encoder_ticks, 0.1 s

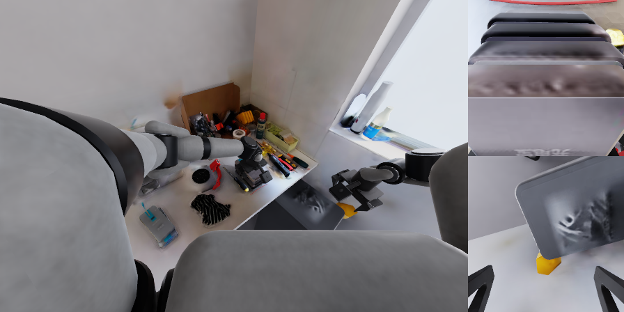R joints -31 104 -54 -132 -16 2 -52, 329 -339 138, 0 0 -100, 94 34 0, 89. L joints -55 13 -79 -76 -39 10 -68, 513 -11 53, 15 12 -98, -58 81 0, 88. Torso joints 635. Base. Camera 64 59 620, 70 0 -71, 0 -100 0
1700,3237,1437,541,1867,2076,1456,89,1428,2191,1146,1188,1599,2157,1277,88,635,0,0,2048

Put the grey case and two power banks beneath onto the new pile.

1700,3237,1437,541,1867,2076,1456,89,1430,2189,1145,1191,1597,2156,1279,50,635,0,0,2048
